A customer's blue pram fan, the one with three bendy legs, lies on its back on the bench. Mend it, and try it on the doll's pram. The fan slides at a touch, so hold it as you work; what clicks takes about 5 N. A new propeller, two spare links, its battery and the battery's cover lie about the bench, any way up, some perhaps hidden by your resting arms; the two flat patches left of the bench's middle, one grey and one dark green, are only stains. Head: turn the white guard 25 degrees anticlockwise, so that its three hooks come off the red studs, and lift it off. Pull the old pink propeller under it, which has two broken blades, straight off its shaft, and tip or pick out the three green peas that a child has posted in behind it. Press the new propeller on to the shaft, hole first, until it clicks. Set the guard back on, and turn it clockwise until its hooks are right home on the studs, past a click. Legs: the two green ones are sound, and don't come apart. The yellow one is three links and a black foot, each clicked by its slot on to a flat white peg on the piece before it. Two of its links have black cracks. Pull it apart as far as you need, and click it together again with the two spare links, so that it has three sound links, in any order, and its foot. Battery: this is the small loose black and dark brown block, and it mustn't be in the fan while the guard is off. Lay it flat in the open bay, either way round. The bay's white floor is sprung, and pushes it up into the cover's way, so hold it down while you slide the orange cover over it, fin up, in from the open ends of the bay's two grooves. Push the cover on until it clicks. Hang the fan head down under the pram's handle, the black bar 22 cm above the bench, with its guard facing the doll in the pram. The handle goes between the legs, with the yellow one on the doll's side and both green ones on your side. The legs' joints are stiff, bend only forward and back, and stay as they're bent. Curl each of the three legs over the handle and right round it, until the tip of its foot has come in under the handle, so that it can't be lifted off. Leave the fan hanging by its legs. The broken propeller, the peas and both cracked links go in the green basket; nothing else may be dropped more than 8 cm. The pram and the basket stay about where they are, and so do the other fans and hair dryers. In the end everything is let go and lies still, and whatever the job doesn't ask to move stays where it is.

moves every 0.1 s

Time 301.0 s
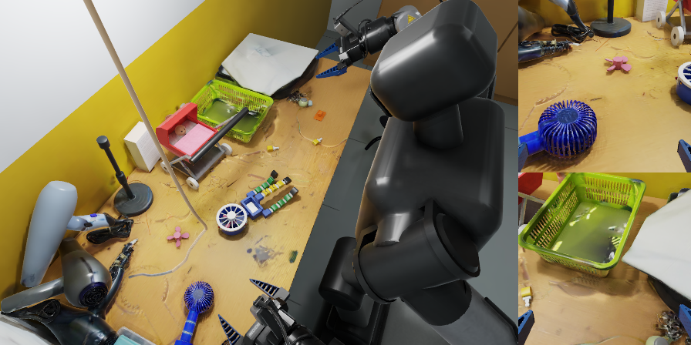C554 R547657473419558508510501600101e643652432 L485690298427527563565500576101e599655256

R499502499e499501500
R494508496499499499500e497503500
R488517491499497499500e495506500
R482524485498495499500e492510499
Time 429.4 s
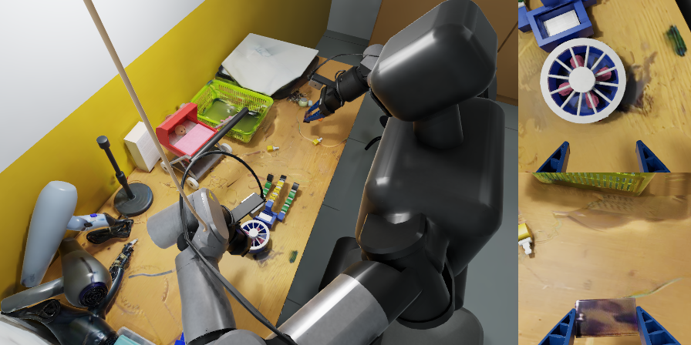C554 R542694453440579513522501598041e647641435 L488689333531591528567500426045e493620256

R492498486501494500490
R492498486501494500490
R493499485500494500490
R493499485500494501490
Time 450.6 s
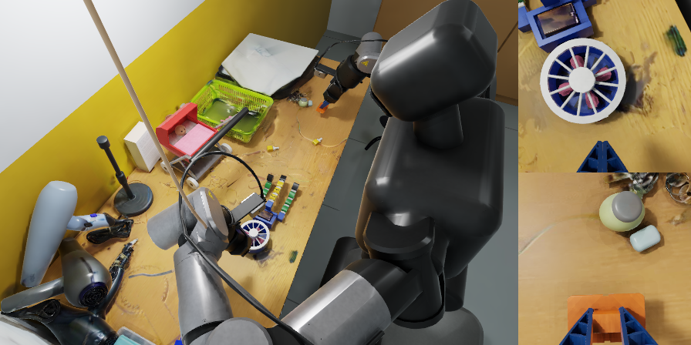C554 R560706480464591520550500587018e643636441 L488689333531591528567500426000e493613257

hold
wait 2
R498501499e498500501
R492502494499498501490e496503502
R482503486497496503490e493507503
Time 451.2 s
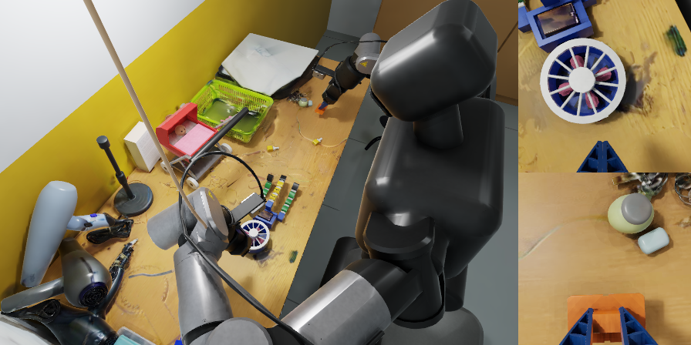C554 R557706478463591519548502588018e642637441 L488689333531591528567500426000e493613257

R472505478496495504490e489511503
R464506470495493505490e485514504
R457505462494491507490e481516505
R450502454493489508490e477517505
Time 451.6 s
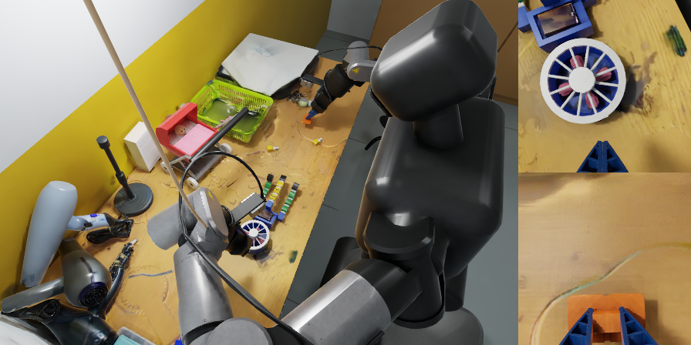C554 R542709464455589507537512592018e635642443 L488689333531591528567500426000e493613257

R446500446492487508490e472518507
R442495439493485509490e467517507
R442492431493483509490e463516507
R444487424493481509490e458514507
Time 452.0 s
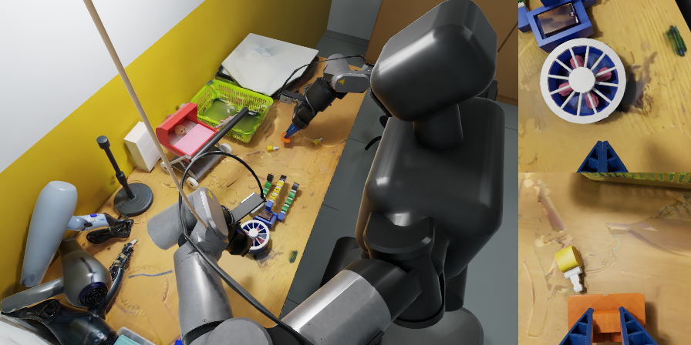C554 R520707438446583487514525596018e622649446 L488689333531591528567500426000e493613257

R448483419494479509490e455510506
R454481415496477508490e451506506
R462479412497476507490e448502504
R471478412498475507490e447497503
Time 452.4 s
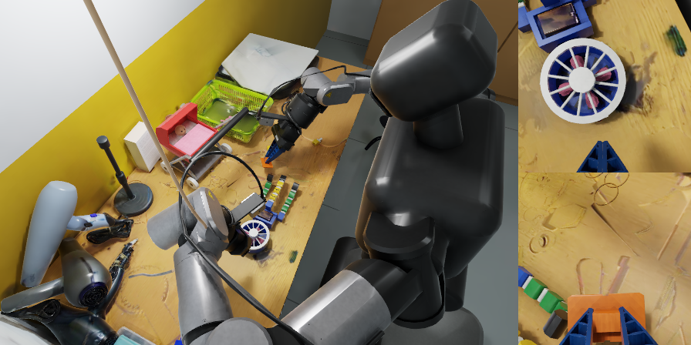C554 R503700403446576464480530593018e602651448 L488689333531591528567500426000e493613257

R482480415500475506490e447491501
R492483420503475505490e448487499
R501486426505475504490e449483497
R508491434506475504490e451478495
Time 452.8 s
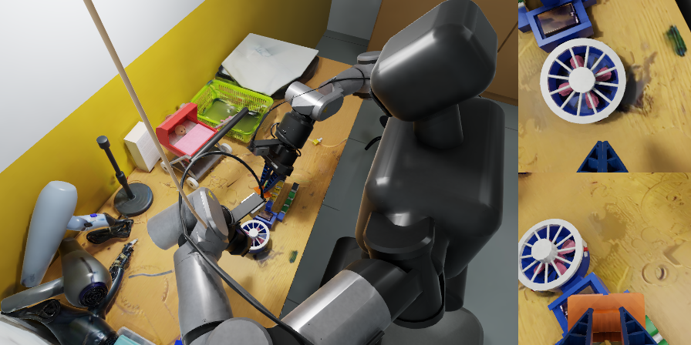C554 R501694372457575450447524581018e582645447 L488689333531591528567500426000e493613257

R514497445508477503490e455475493
R518502456510479502490e459473491
R519505466510480501490e463471490
R520508477511482501490e468470489
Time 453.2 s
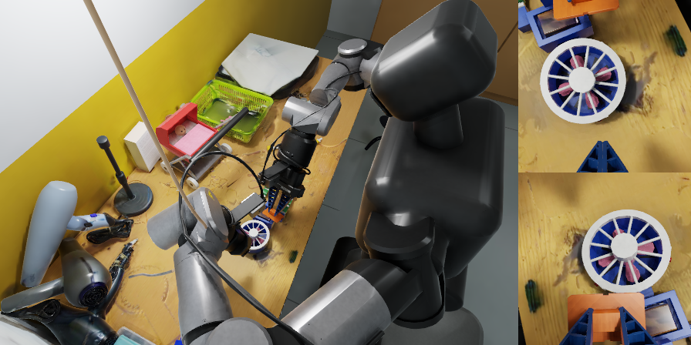C554 R509696355471581449425513565018e566634444 L488689333531591528567500426000e493613257

R518510486511484501490e472471489
R517510492511486501490e477472489
R514510499511489501490e481475489
R511509502509491501490e485478490
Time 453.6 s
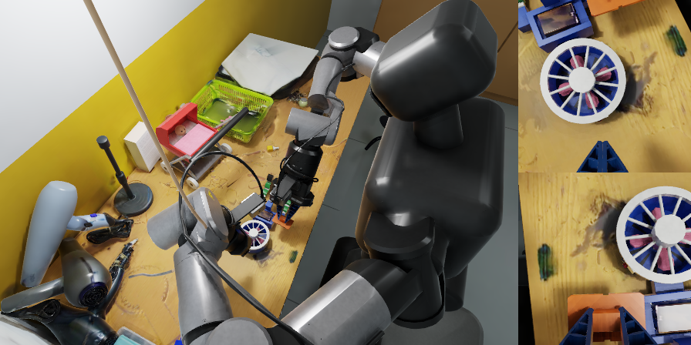C554 R516701353478588458414503551018e557624440 L488689333531591528567500426000e493613257

R508507503507493500490e489482492
R506505503506495500490e492487493
R503503501503497501490e495493496
Re498497499
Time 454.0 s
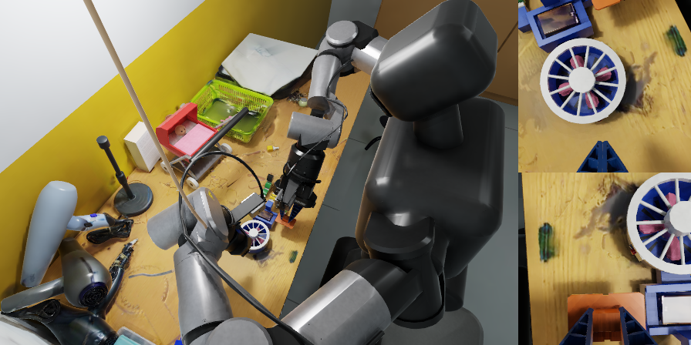C554 R518702355480591463411500546018e554619438 L488689333531591528567500426000e493613257

hold
hold
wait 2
L501501504500498498500e499501502
L505505514499493494500e494506511
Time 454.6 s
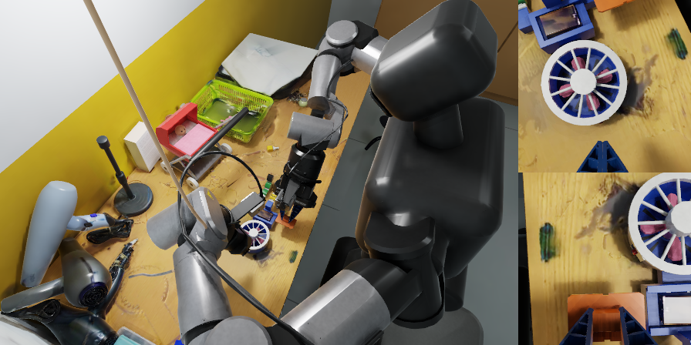C554 R518702355480591463411500546018e554618438 L489690335533590529569498428000e492614259

L509511527496487489500e488512523
L514515537493483485500e484515535
L518517543490480484500e484516543
L520519544488480484500e486515548
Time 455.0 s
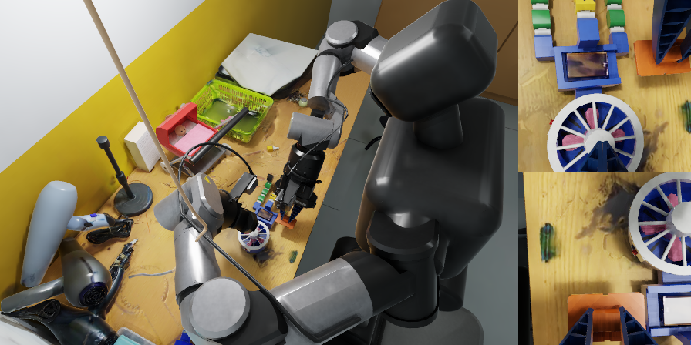C554 R518702354480591463411500546018e554618438 L495696350544585529583474451000e487619273

L520519541487482486500e490512549
L518517535486484490500e494509545
L514513527488488493500e497506537
L509508516493494496500e499503523
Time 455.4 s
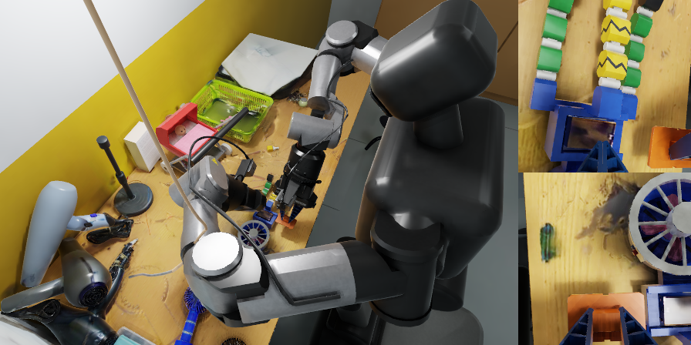C554 R518702354480591463411500546018e554618438 L502702363550583524586455476000e484623289

L503504506497498499500e500501509
hold
hold
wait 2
R499503501 L500504499
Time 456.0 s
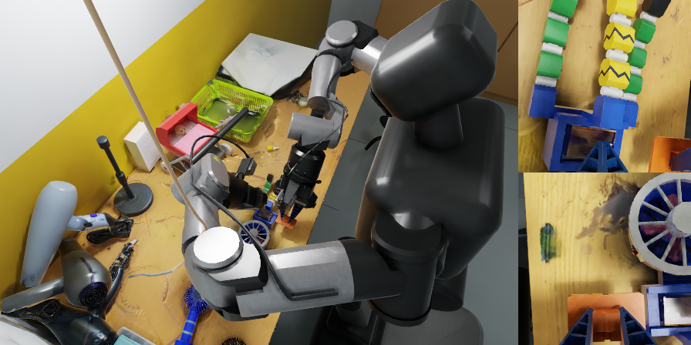C554 R518703354480591463411500546018e554619438 L502703364550583523586454478000e484623291

R499506501 L500507499
R499507502 L500508499
R498507503 L500508499
R497507503 L500507500
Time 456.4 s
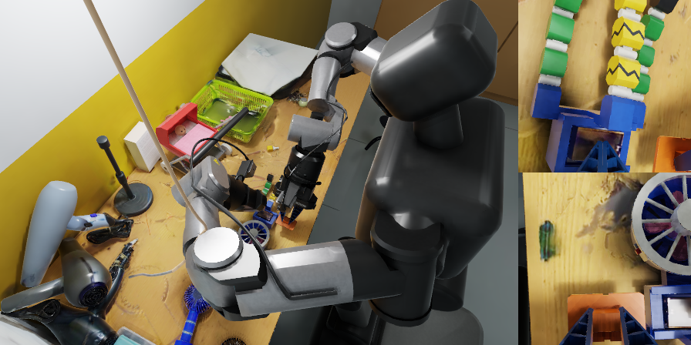C554 R518705354481591462411500546018e554620438 L502706364550583523586454478000e484625291

R497506502 L501506499
R497505502 L500506499
R498505502500500499490 L500506499
R498505503 L501505500
